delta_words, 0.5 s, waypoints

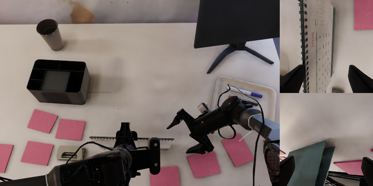R 122 789 217, -62 77 -16, 62 35 -70, 99. L -41 658 146, 12 92 36, -2 37 -93, 67. Camera 849, -2 90 44, 100 2 0

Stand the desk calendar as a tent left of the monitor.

R left 2 down 17 near 17 tipnear 15 cw 26 tipright 6 close 1 L left 5 down 13 away 3 tipnear 1 ccw 2 tipleft 1 close 1
